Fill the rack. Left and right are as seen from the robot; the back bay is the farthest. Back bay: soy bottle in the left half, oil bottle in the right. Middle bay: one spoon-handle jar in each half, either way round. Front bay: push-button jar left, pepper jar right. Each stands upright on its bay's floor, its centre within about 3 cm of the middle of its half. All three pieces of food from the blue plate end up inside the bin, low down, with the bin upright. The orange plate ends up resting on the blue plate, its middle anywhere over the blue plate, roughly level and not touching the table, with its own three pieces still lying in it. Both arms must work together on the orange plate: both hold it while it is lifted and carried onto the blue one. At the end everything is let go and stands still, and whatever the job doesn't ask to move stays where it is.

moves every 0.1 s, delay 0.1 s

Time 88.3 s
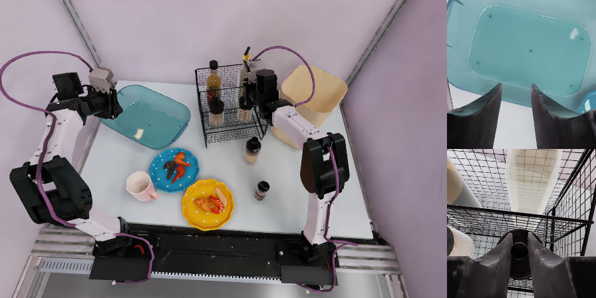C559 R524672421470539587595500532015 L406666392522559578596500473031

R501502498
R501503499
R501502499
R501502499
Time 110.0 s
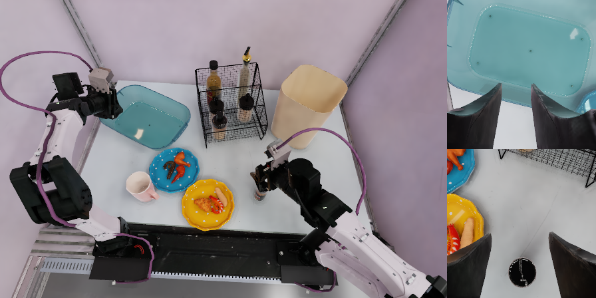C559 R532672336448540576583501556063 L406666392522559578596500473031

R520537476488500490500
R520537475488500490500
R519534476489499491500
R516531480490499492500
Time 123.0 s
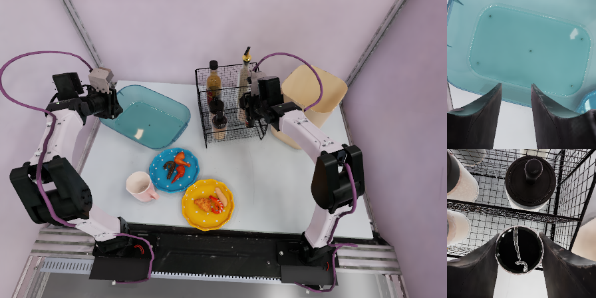C559 R528676401473560575594500534039 L406666392522559578596500473031

R500520502
R500521501
R500521500
R501519499
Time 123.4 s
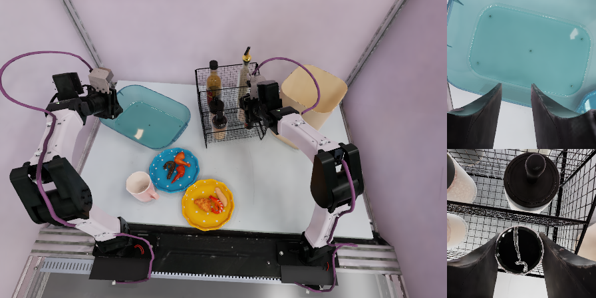C559 R528679402472559576594500534039 L406666392522559578596500473031

R501518499
R501518498
R501519498
R502517498
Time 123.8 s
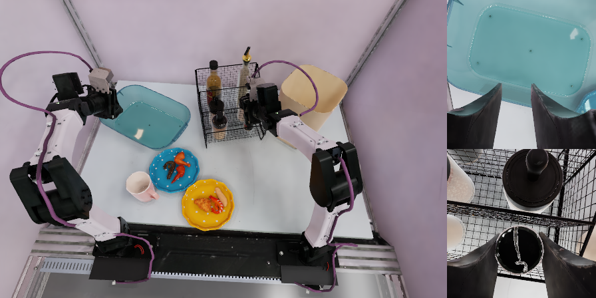C559 R528682402472558577594500534039 L406666392522559578596500473031

R502514498
R501511498
R502510497
R502510497
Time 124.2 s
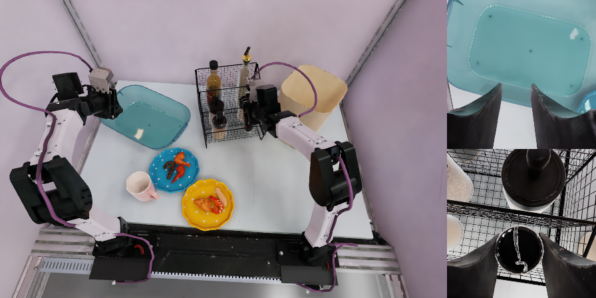C559 R527683402472558577594500534039 L406666392522559578596500473031

R502510497
R502509497
R501504499
hold
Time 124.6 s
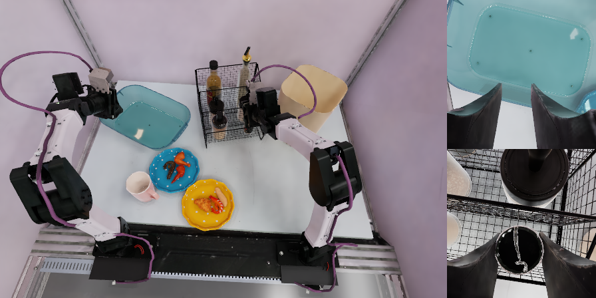C559 R528686402472559576594500535039 L406666392522559578596500473031

hold
hold
hold
hold
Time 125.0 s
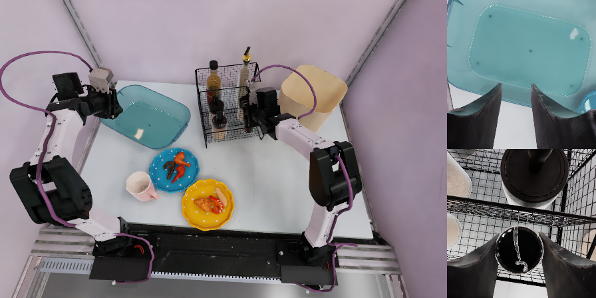C559 R528686402472558577594500535039 L406666392522559578596500473031

hold
R501501499500500500523
R501501499500500500523
R501501499500500500519
R501502498
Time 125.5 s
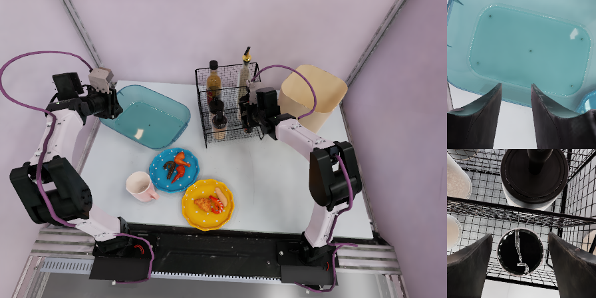C559 R527685402472557577594500535061 L406666392522559578596500473031

R501503497
R501502497
R501502498
R502495494
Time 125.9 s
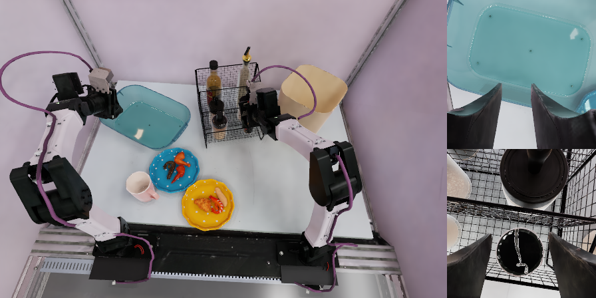C559 R528686402472557577594500535061 L406666392522559578596500473031

R504489489
R508478475498501499500
R512465462497501499500
R507464453496502499500
R499472450495502499500
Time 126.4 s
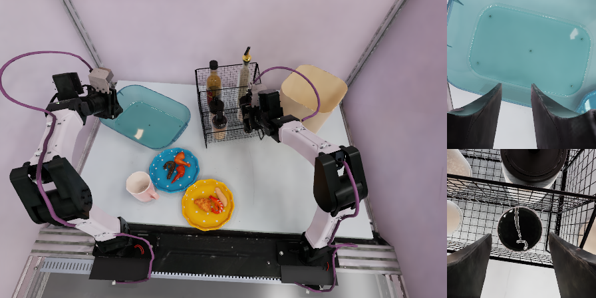C559 R530682396472560575594500535061 L406666392522559578596500473031

R495490449492503498500
R481508452489503496500
R472515458489504496500
R468512464491505496500
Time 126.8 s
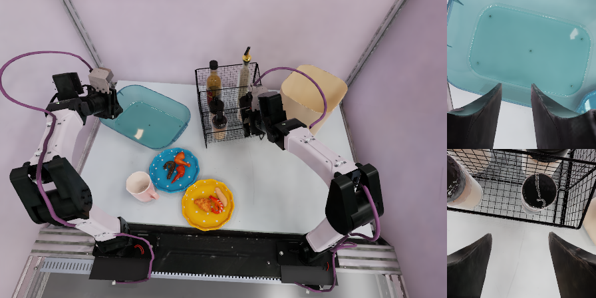C559 R526677383472563573594500535061 L406666392522559578596500473031

R464509472494505497500
R463508480495506498500
R461508488496507498500
R458507494497507499505
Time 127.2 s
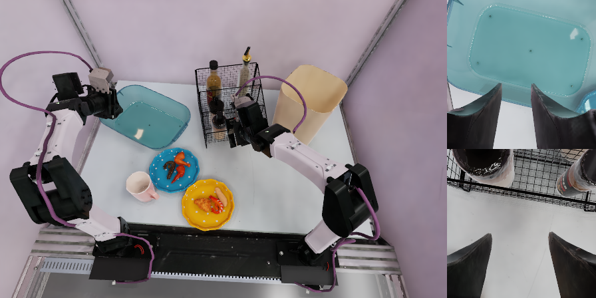C559 R514680374473568568593500536061 L406666392522559578596500473031

R457505496499507499505
R456504497500506499500
R456503498500506499500
R455503498500506499500
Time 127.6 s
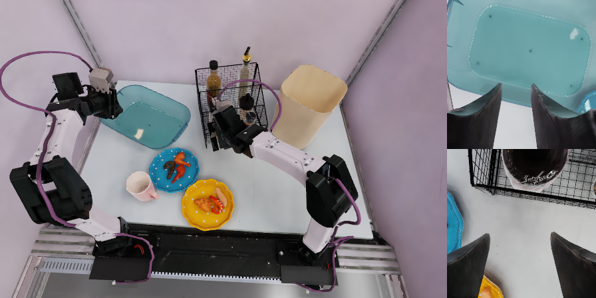C559 R500684372474570567594501535065 L406666392522559578596500473031

R456503497500506499500
R456504495500507499500
R457504493500507498500
R457505493501507498500
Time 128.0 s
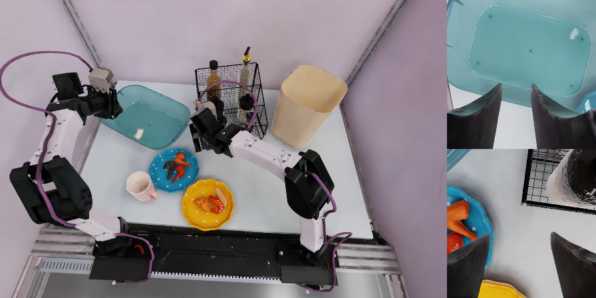C559 R485686372475570567594501534065 L406666392522559578596500473031

R458504491501507498500
R460504490501508498500
R463503489502508498500
R475501491502507497500
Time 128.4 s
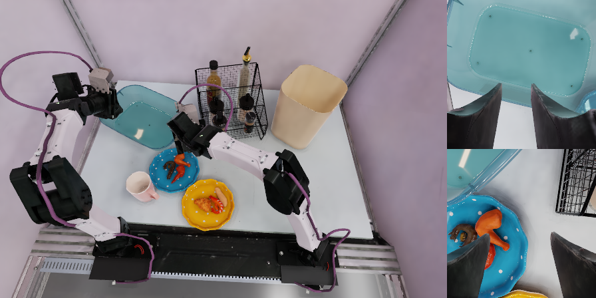C559 R470688370476570567595502532065 L406666392522559578596500473031

R482505491502507497500
R487506493502508497500
R488507495502508498500
R488507494502507498500
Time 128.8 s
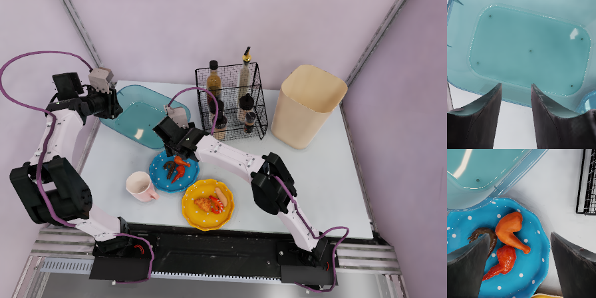C559 R462689369478569569596502529065 L406666392522559578596500473031

R491506493502506497500
R495505495503505497500
R497504498503504498500
R500506499503504498500
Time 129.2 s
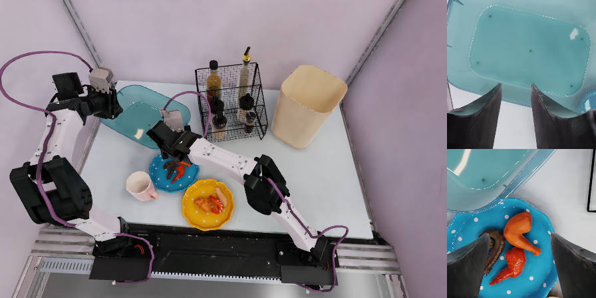C559 R459692368480569569596501527065 L406666392522559578596500473031

R500508500502504498500
R499511500502504498500
R499512500502504498500
R500510500502504498500
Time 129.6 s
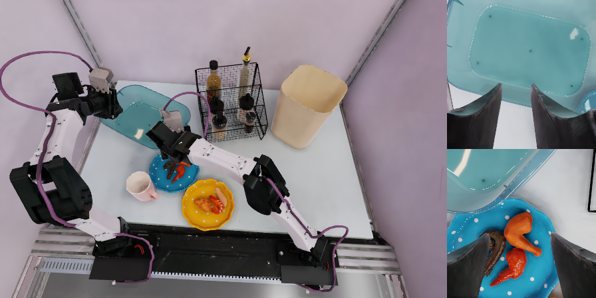C559 R459693368480569569596501527065 L406666392522559578596500473031

R500507499502503498500
R500505499503503498500
R501505499502503498500
R501505499502503498500
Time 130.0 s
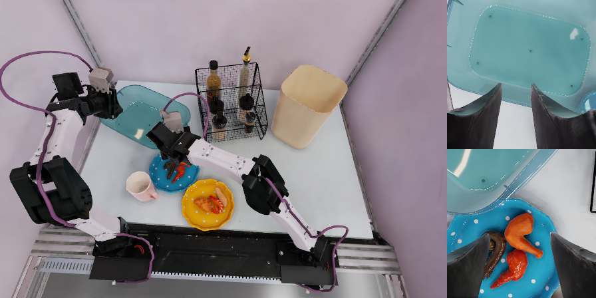C559 R458693368480569570597501526065 L406666392522559578596500473031

R501506498502503498500
R500506497
R500504497
hold
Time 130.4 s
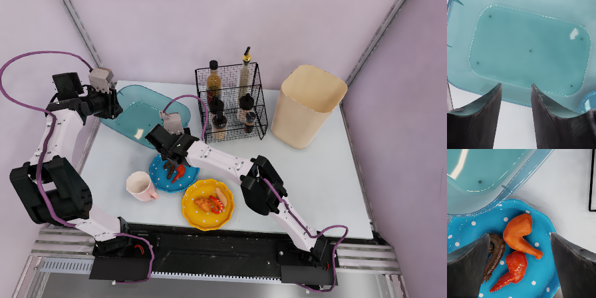C559 R459695368483568571597499524065 L406666392522559578596500473031

hold
R501499502
R501499502
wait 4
R500499500503502501500
R499499499507505501500
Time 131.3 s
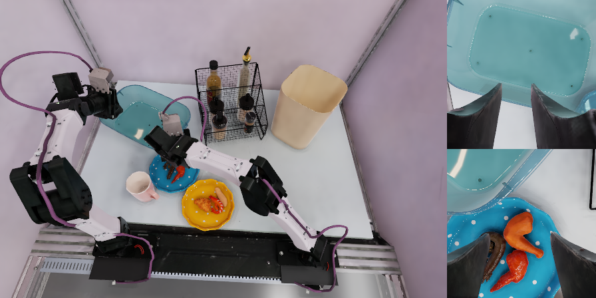C559 R458695367483568572597499523065 L406666392522559578596500473031

R499501500512509502500
R497499499516512504500
R494506500515510505500
R493510503511507505500
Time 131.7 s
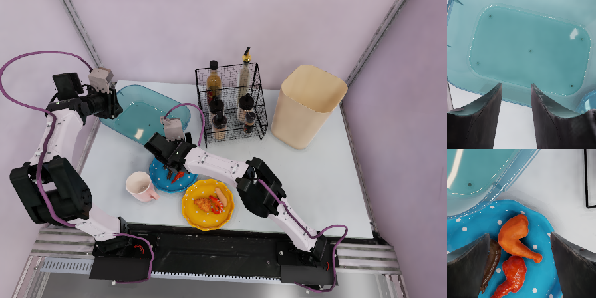C559 R460699367490562578599496516065 L406666392522559578596500473031

R494510506508505505500
R496512509505504503500
R499514507503502502500
R499514505
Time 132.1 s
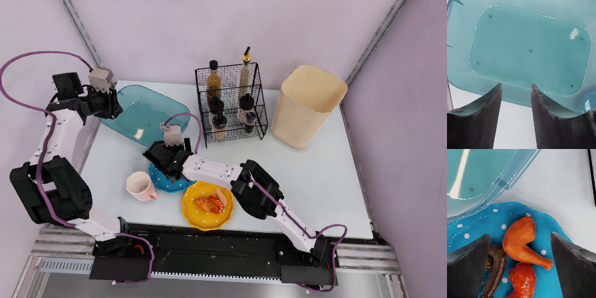C559 R458703368491556583599498512065 L406666392522559578596500473031

R500512504
R499507503
R500507503
R500508503
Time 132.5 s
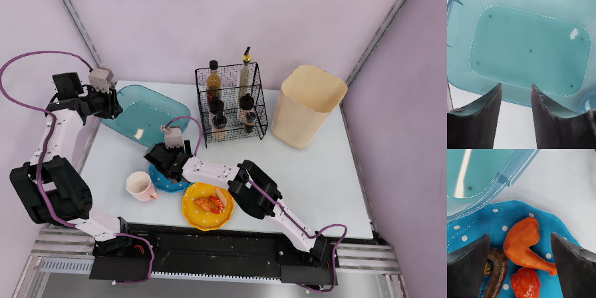C559 R457706368490555583599499512065 L406666392522559578596500473031

R501510503
R501512503
R502510502
R502506502
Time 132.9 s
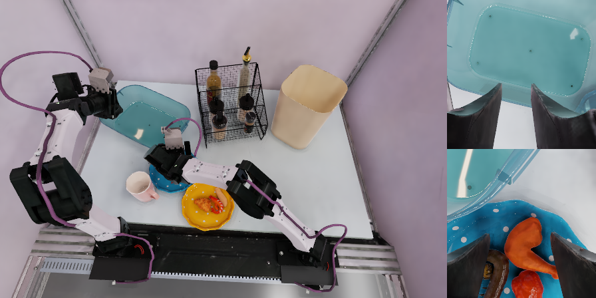C559 R457708369490555583599500512065 L406666392522559578596500473031

R502503502
R502502502
R503502502
R503502502
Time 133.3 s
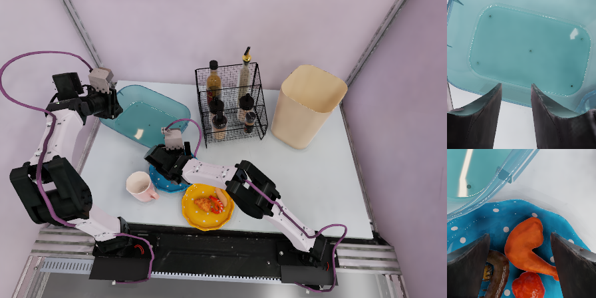C559 R457709369490554583599500512065 L406666392522559578596500473031

R503502501
R502501501
R502500501
hold
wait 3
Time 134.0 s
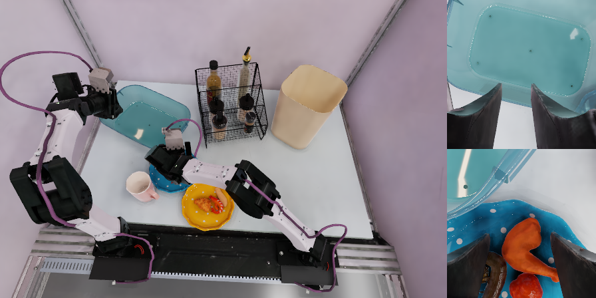C559 R457709369491554583599499512065 L406666392522559578596500473031

hold
R500500500500500500460
R500500500500500500460
R500500500500500500460
R500500500500500500460
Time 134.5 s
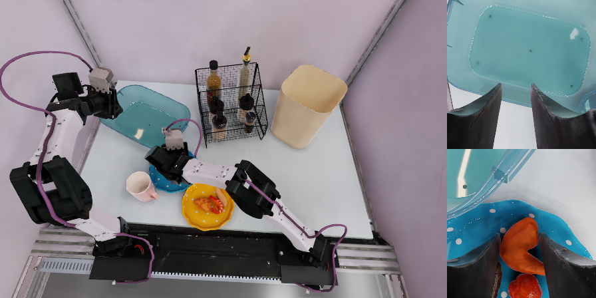C559 R457709369491554583599499512042 L406666392522559578596500473031

R500500500500500500460
R500500500500500500460
R500491500
R500483500
R503468498499500500490
R507452496497500500490
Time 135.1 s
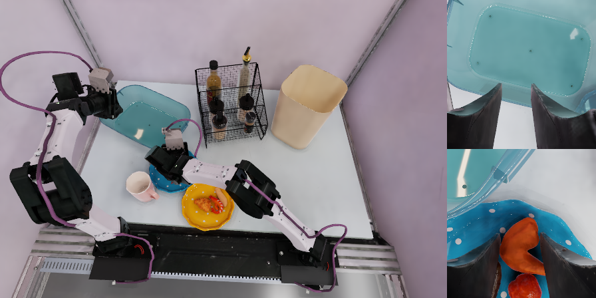C559 R458709369491554583599498512042 L406666392522559578596500473031

R519447492492500500490
R529443488488500501490
R532442486486500504490
R535446486487500506490
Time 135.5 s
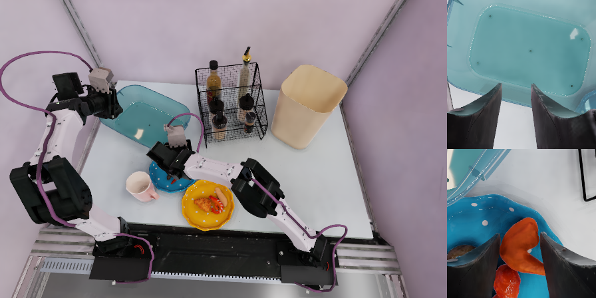C559 R464704368496561579599492511042 L406666392522559578596500473031

R538457485487500505490
R540466484487499503490
R528474486489499504490
R534466490491499505490
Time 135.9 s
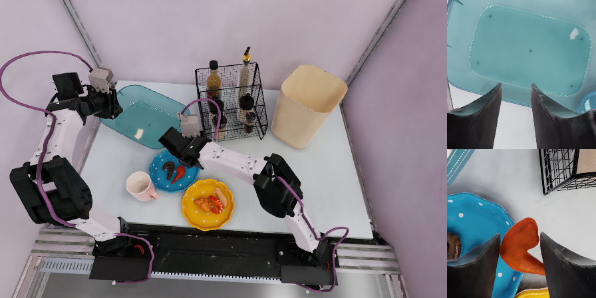C559 R477693366497568573599494509042 L406666392522559578596500473031

R542457493492498505490
R552447498494498505490
R557438505497498506490
R555436509501498507490
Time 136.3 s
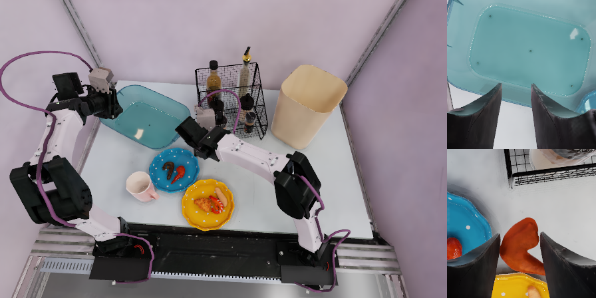C559 R491686367499572569600495507042 L406666392522559578596500473031

R553442508502497506490
R550447509503496505490
R548448511504495504490
R548447514506495504490
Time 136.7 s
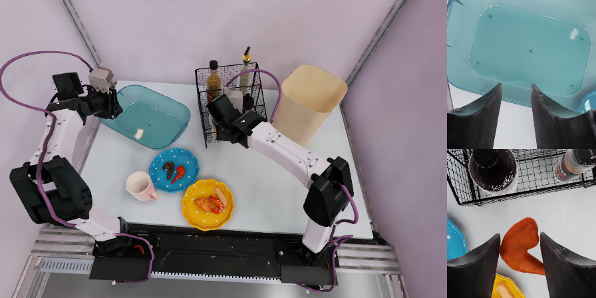C559 R510670373498569572600499503042 L406666392522559578596500473030

R547446515507494504490
R546445516508494505490
R544444518509493505490
R543442520510493506490
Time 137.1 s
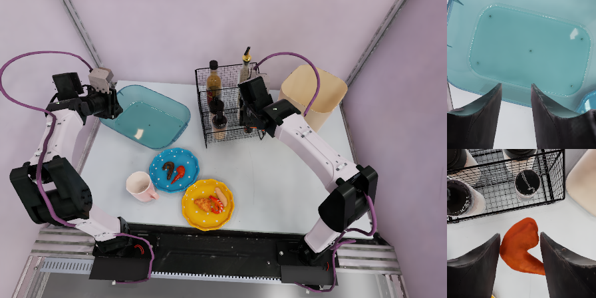C559 R528659380500566575600499501042 L406666392522559578596500473030

R542437523512493507490
R536439520512492507490
R530443516512492507490
R524447512511491507490
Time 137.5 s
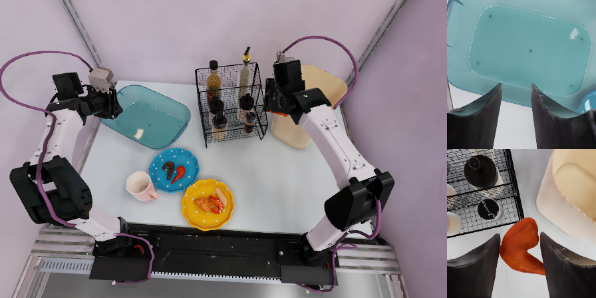C559 R546649389501562579600500499042 L406666392522559578596500473030

R511455506509491506490
R513457507508492506490
R516462509507492505490
R523465513506493505490
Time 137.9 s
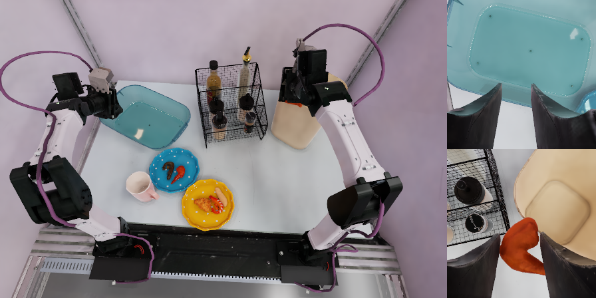C559 R556641393499557582600503500042 L406666392522559578596500473030

R517474512505494504490
R517481513503493504490
R516485512501492504490
R522482516501491504490
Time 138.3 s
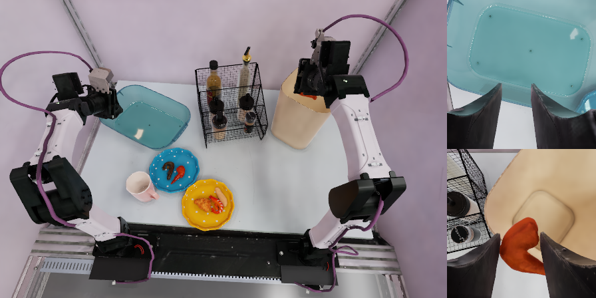C559 R567637397499556583600504499042 L406666392522559578596500473030

R517482512502493504490
R515486509501493503490
R508491505500491503490
R506490507501491504490
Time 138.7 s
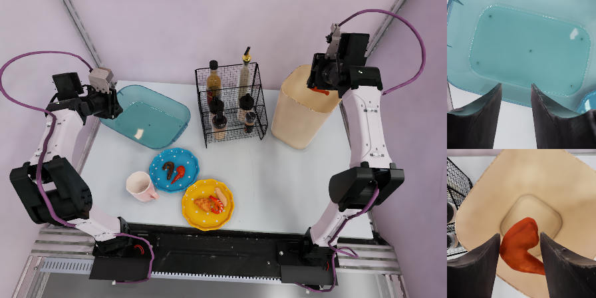C559 R578637402499558582600504498042 L406666392522559578596500473030

R507491507501492504490
R507491505501493504490
R501488504502493503490
R496487502502493503490
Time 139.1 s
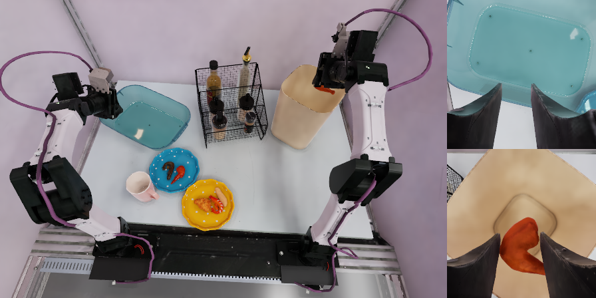C559 R584639404498560580600505499042 L406666392522559578596500473030

R494486501502493503490
R495487502502493503490
R497488502502494503490
R498490502502494503490
